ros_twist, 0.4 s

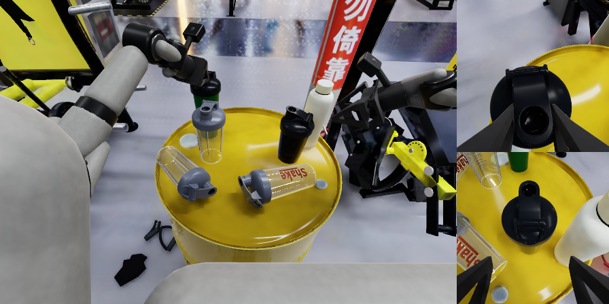R 537 -225 213, 40 67 -62, 86 -51 1, 70. L 681 135 229, 69 -36 -63, -46 -89 0, 33. Base. Camera 63 59 545, 70 0 -71, 0 -100 1

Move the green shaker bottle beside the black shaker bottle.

right_twist: {linear: {x: 0.000, y: 0.000, z: 0.000}, angular: {x: 0.00, y: 0.00, z: 0.00}}
right_gripper: {position: 0.071}
left_twist: {linear: {x: 0.001, y: 0.002, z: 0.030}, angular: {x: 0.00, y: 0.00, z: 0.00}}
left_gripper: {position: 0.000}
cmd_vel: {linear: {x: 0.000, y: 0.000}, angular: {z: 0.000}}
